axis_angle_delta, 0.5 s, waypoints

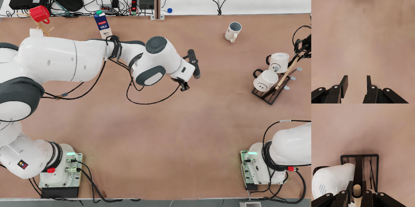R 506 -746 177, -18 11 -98, -64 -76 3, 20. L 322 -120 237, 6 -42 -91, -99 -16 1, 37. Camera -88 22 1041, 36 1 -93, 0 -100 -1

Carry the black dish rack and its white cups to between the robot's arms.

right position: -7.7 5.9 0.1; rotation: 0.10 -0.10 -0.99 15.6; gripper: 0.0
left position: 0.0 0.0 0.0; rotation: 0.67 0.73 -0.16 0.1; gripper: 3.7
